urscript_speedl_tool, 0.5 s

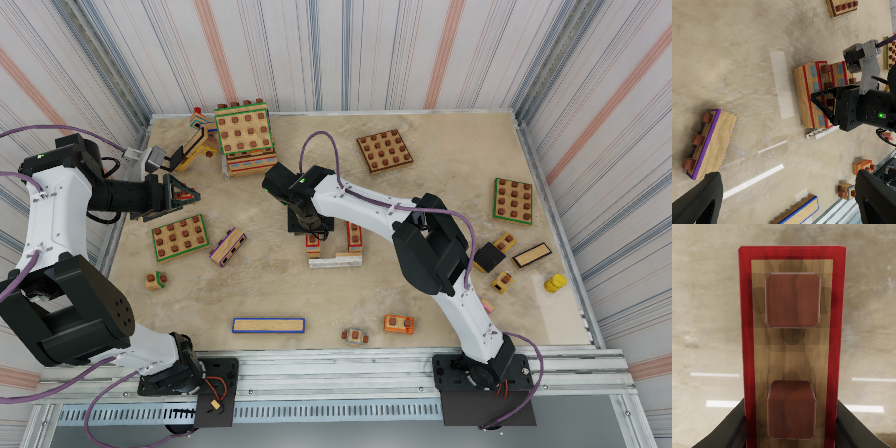R -63 793 443, -2 96 27, 100 1 4, 31. L -307 628 410, 65 67 35, 74 -65 -14, 69. Camera 845, -1 87 49, 100 1 0

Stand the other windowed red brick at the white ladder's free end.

speedl(in_tool([0.000, -0.001, 0.000, 0.00, -0.01, 0.00]), a=5) # right
rq_move(255) # right
speedl(in_tool([0.000, 0.000, 0.000, 0.00, 0.00, 0.00]), a=5) # left
rq_move(59) # left
